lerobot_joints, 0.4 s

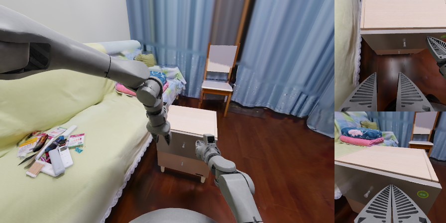R joints -59 4 -6 -116 -4 -42 -2, 640 -164 325, 91 4 -41, 5 -100 0, 0. L joints -66 26 128 -95 -156 34 40, 559 47 404, 29 -10 -95, -32 -95 0, 55. Base. Camera 33 26 887, 87 0 -50, 0 -100 0
{"right_j1.pos": -58.9, "right_j2.pos": 3.5, "right_j3.pos": -6.4, "right_j4.pos": -116.2, "right_j5.pos": -4.0, "right_j6.pos": -42.1, "right_j7.pos": -2.1, "right_grip.pos": 0, "left_j1.pos": -66.4, "left_j2.pos": 26.5, "left_j3.pos": 128.5, "left_j4.pos": -95.5, "left_j5.pos": -156.4, "left_j6.pos": 33.5, "left_j7.pos": 39.8, "left_grip.pos": 46, "forward.pos": 0.0, "left.pos": 0.0, "turn_left.pos": 0.0}

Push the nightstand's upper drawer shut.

{"right_j1.pos": -57.9, "right_j2.pos": 3.4, "right_j3.pos": -5.9, "right_j4.pos": -115.2, "right_j5.pos": -3.7, "right_j6.pos": -42.2, "right_j7.pos": -1.7, "right_grip.pos": 0, "left_j1.pos": -66.4, "left_j2.pos": 26.5, "left_j3.pos": 128.5, "left_j4.pos": -95.5, "left_j5.pos": -156.4, "left_j6.pos": 33.5, "left_j7.pos": 39.8, "left_grip.pos": 47, "forward.pos": -0.2, "left.pos": 0.1, "turn_left.pos": 0.0}
